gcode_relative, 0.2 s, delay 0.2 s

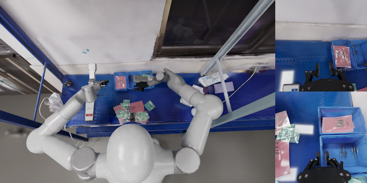R 503 -12 52, 3 71 -70, 99 5 10, 15. L 509 213 164, 64 -10 -76, 2 -99 14, 28. Camera 37 -11 1163, 36 -1 -93, -3 -100 0

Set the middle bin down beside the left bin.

T1 G91 G1 X-0.4 Y0.0 Z-0.1 A0.2 B-0.4 C-0.2 S0.0
T2 G91 G1 X0.1 Y0.2 Z0.4 A0.1 B0.0 C-0.1 S28.5
